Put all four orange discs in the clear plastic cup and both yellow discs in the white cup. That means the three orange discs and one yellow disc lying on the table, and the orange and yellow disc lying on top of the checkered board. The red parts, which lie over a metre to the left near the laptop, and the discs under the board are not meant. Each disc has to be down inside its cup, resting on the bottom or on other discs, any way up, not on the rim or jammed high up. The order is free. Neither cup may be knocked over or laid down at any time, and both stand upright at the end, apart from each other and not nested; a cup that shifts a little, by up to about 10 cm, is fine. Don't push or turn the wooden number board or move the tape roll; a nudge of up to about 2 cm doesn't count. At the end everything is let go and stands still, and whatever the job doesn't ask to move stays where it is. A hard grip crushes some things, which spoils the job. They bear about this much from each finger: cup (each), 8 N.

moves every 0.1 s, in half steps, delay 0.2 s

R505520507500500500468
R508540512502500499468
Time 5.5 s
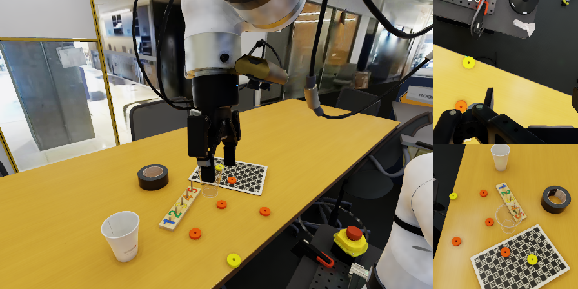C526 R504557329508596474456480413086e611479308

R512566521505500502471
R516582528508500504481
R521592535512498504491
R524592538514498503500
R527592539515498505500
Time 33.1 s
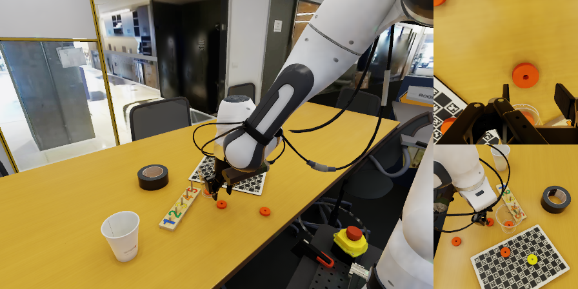C526 R507623399492599512416499446055e578482337

hold
hold
R497498497
hold
hold
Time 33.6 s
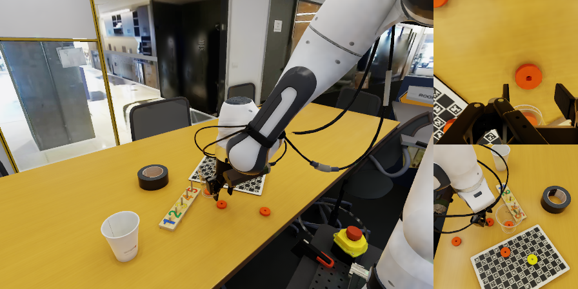C526 R508624399492599513415500447055e578482337

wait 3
R501514502
R499528503
R497542503
R497550503
R495546504
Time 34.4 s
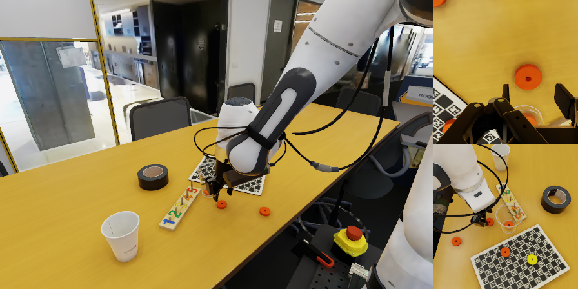C526 R508626400492599513415500447055e577483339

R496538506
R494526506
R492514507
R490508508
R489506506
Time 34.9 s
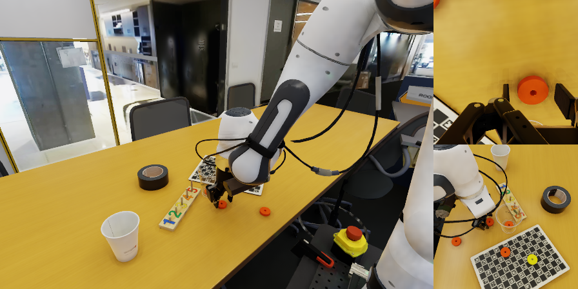C526 R508632399492599513415500447055e574485342

R491506505500500500464
R494506506500500500464
R494506506500500500467
R496506506500500500477
R497504503500500500485
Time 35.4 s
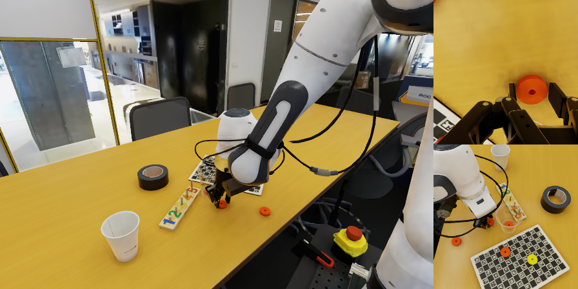C526 R507632400492599513415500447035e574485343

R500504500500500500485
R502484495500500500485
R506462492
R508422487500502500490
R512382481497504499490
R515344478492512496490
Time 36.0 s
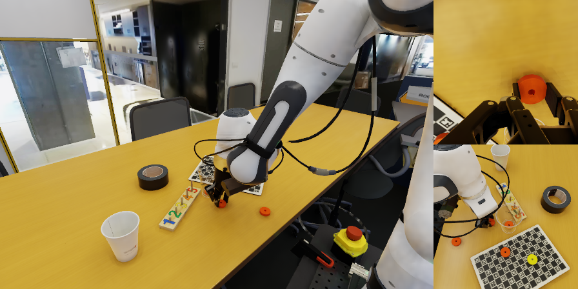C526 R507629401491599514415500448035e577484339

R516322473490520495490
R514362474490514497490
R507374483489516498490
R501386491486520497490
R484408514483522495490
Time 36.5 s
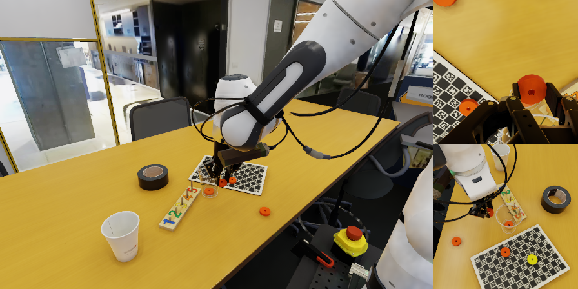C526 R507606401494599512410500456035e585480330

R472424534483524495490
R464462549484524497490
R462496554484522497490
R466516542484516497490
R469526532486512497490
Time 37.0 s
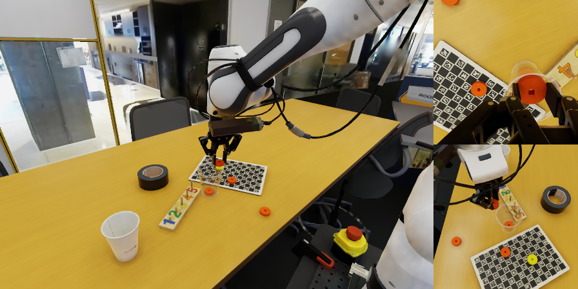C526 R503594410498600507404500471035e584480331

R472526523487510498490
R476518517489508498490
R483512511489508500490
R486506507489506500490
R490504501491504499490
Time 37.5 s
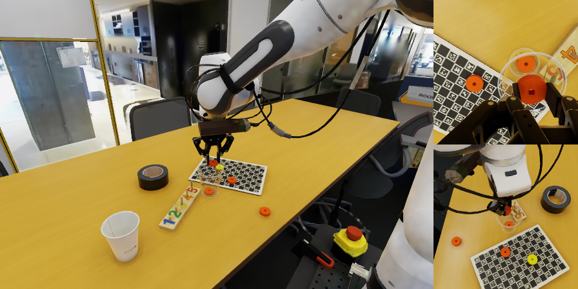C526 R498600416500600504403501476035e577483339

R491504499492504501490
R494504496492502501490
R494504496492502501490
R494502496492502501490
R495498493492502503490
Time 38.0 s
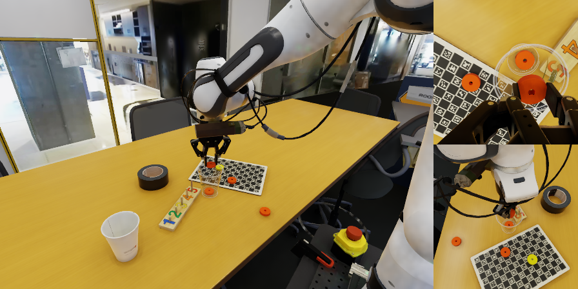C526 R497603418501600503403501477035e574485342

R497494492494502502490
R499490490494502502490
R499488490494500502490
R499488490494500502490
R498488488494500502490
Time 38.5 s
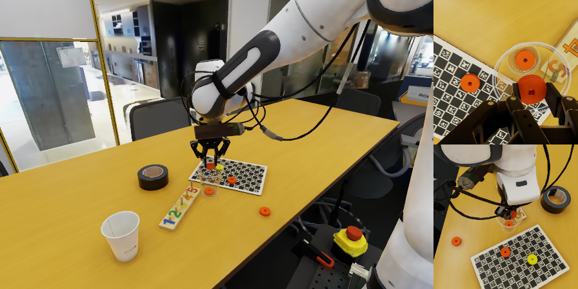C526 R497604419501600502402501478035e573485343

R500488487494500502490
R500490489
R501492491
R502494493
R502494495
R502496495
